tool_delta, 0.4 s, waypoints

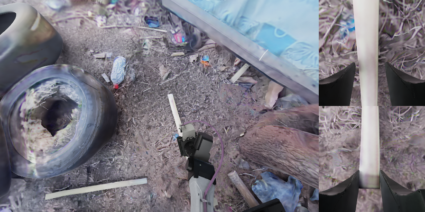R 153 663 -246, -22 46 86, 97 -1 25, 30. L 111 665 -72, -12 92 38, 96 2 26, 47. Camera 719, -5 98 21, 100 5 0

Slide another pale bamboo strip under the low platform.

R503501500499502500470 L502500497500499500501
